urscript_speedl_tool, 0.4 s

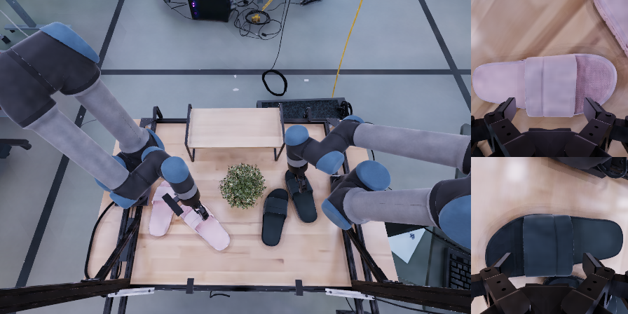R 251 960 325, 21 95 -24, 15 -28 -95, 85. L -160 960 204, 13 96 -26, -68 28 68, 85. Camera 1038, -1 91 42, 100 1 0

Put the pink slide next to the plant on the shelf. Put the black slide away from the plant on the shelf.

speedl(in_tool([0.000, 0.001, 0.018, 0.00, 0.00, 0.01]), a=5) # right
rq_move(12) # right
speedl(in_tool([0.000, 0.001, 0.018, 0.00, 0.00, 0.00]), a=5) # left
rq_move(12) # left
